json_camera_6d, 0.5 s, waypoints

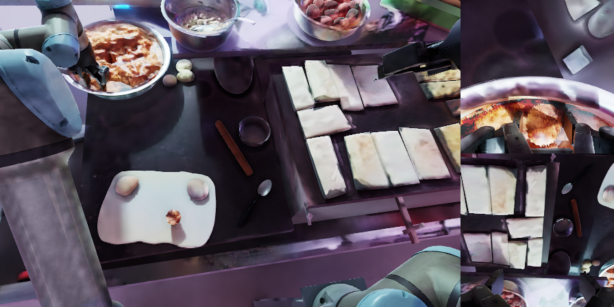R 287 -136 481, -15 0 99, -98 12 -15, 88. L -446 -231 963, -8 45 89, -95 -30 6, 51. Camera 1056, 8 -45 -89
{"right": {"position": [0.287, -0.136, 0.481], "rotation": [0.119, 0.993, 0.021, -0.981, 0.121, -0.151], "gripper": 0.088}, "left": {"position": [-0.446, -0.231, 0.963], "rotation": [-0.298, 0.842, -0.450, -0.951, -0.302, 0.065], "gripper": 0.051}}

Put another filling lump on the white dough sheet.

{"right": {"position": [0.287, -0.136, 0.481], "rotation": [0.119, 0.993, 0.021, -0.981, 0.121, -0.151], "gripper": 0.088}, "left": {"position": [-0.446, -0.231, 0.962], "rotation": [-0.298, 0.842, -0.450, -0.951, -0.302, 0.064], "gripper": 0.055}}
